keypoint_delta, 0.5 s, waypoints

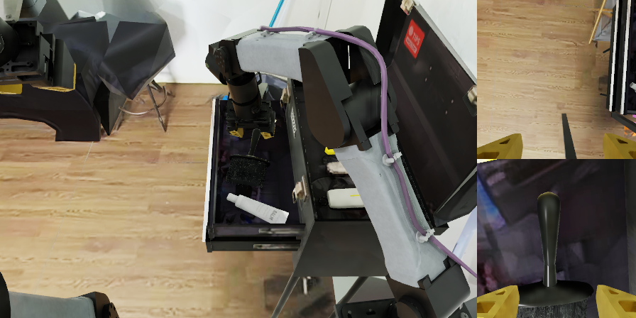R 36 554 523, 18 98 12, 97 -15 -20, 51. L -259 257 331, -4 90 44, 100 0 8, 52. Camera 563, 0 78 62, 100 0 0

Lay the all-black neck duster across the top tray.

R499539509494501502503500501 L500499500504501501495501500
